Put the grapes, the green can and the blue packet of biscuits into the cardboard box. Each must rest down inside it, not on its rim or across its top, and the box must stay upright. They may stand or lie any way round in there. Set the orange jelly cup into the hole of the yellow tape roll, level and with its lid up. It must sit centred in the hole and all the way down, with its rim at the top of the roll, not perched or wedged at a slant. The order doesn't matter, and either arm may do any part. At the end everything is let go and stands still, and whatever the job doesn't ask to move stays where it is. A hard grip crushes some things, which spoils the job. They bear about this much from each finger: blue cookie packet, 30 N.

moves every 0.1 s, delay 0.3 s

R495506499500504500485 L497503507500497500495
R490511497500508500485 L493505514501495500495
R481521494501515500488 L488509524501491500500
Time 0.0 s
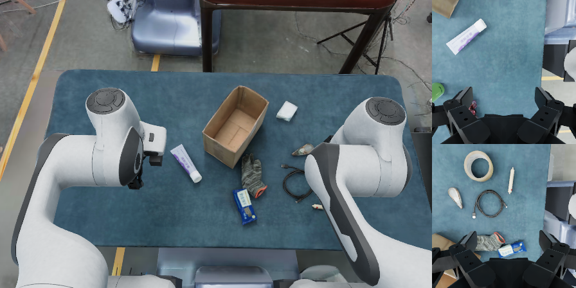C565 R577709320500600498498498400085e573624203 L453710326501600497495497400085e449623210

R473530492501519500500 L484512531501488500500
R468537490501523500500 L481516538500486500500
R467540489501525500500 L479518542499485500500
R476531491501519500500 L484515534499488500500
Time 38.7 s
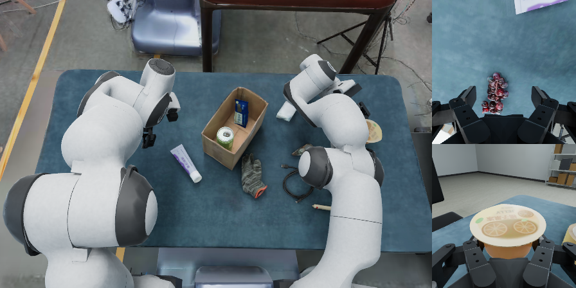C565 R637760375557527423420496440061e583701320 L438750368464592484536498407076e451624280

R490487498502505496490 L478514499500501506500
R494487499502504495490e492519498 L480512500500501505500
R496487500501503495490 L483510501500501505500
R496488500501503496490 L484509501500501504500
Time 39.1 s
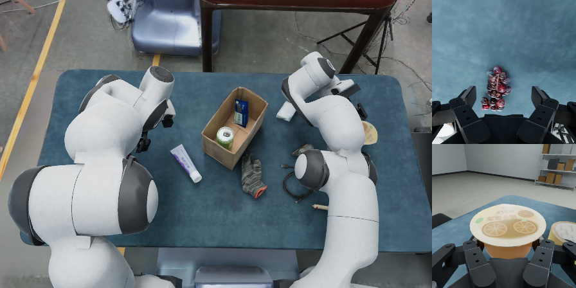C565 R632759373551527419416495446061e582705320 L432755367459589482536498407076e450626283

R497489499502503496490 L485508502501501504500
R497489500501503496490 L485508502501501504500
R496487501501502496490 L485508502501500504500
R496486503501501496490e497496501 L488506502501500504500
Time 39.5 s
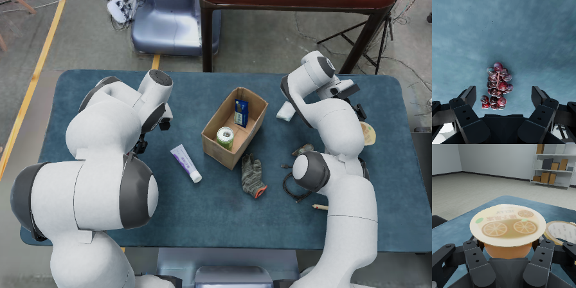C565 R631758372548527417414496449061e581710320 L429758366457588481536498407076e450627285

R496487504501500496490 L490505503501501503500
R496487505501500496490 L492503503
R497487505501499495490 L493502504
R497486505501499495490 L493502503
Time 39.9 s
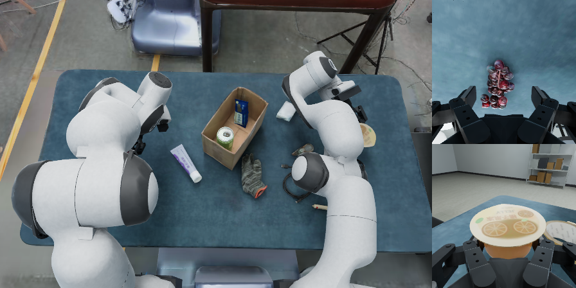C565 R630758371546528416413495451061e580711320 L427759366455587481536498407076e450628286

R497488505500499496490 L493502503
R497491504 L494502502
R499494502 L496502501
R501497501 L498501501
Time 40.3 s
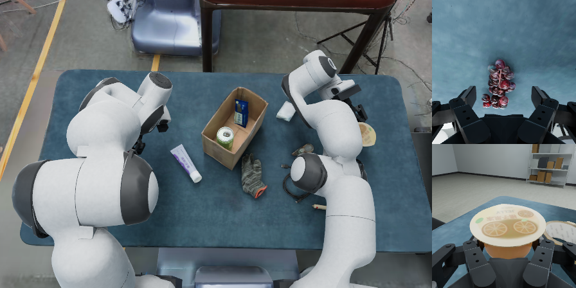C565 R630756372547527416413498450061e580711320 L427759366454587482535499406076e450628287

R503498500
R503498500
R502499500
hold
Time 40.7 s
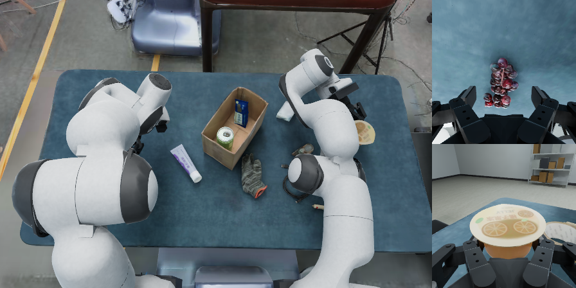C565 R629755372548526416413500450061e579711320 L425760367453587482535500406076e450628287

hold
hold
R500501502
R500501502
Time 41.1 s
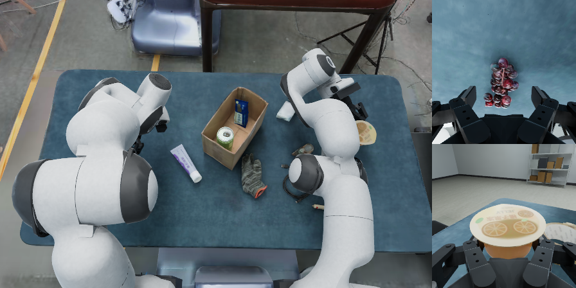C565 R630755372547526416413500451061e579711320 L425760367453587483535500406076e450628287

R501501502
R501501503
R501501502
R501501502
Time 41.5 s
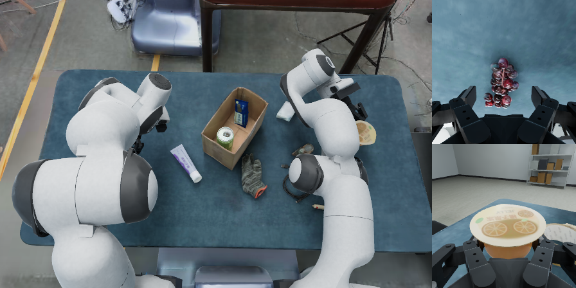C565 R629755372548526416413499450061e579711320 L425760367453587483535500406076e450628287

hold
hold
hold
hold
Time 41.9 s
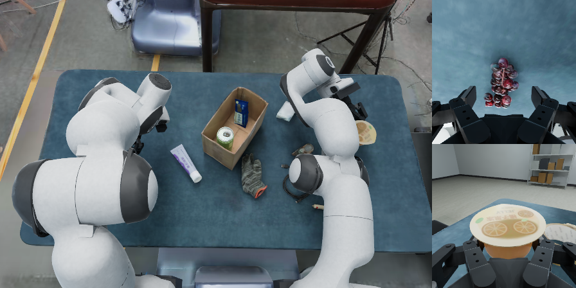C565 R630755372548526416413499450061e579710320 L425760367453587483535500406076e450628287

R495500492
R491500485
R484500472e534404498
R478499460e539387493
R480495461e536396491
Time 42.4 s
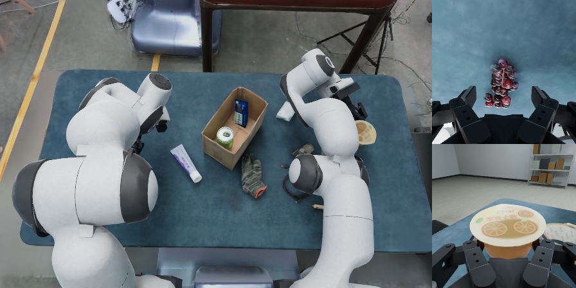C565 R629756372548526416414499450061e581707320 L426760367453587483535500406076e450628287

R476491451e534397486 L498502499
R471494439496497500490 L497504498
R471505436492495499490 L497505498
R468516429489494499490 L496508498
